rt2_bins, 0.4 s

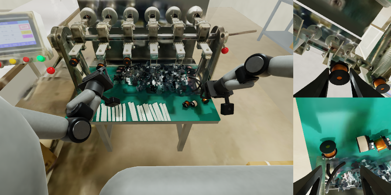R 521 -208 72, 40 18 -90, -19 98 10, 53. L 513 233 217, 100 1 -1, -1 87 -49, 29. Base. Camera 62 61 534, 70 1 -71, 0 -100 -1

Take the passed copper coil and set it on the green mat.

0 123 132 137 141 149 106 101 110 122 124 123 136 121 255 128 128 128
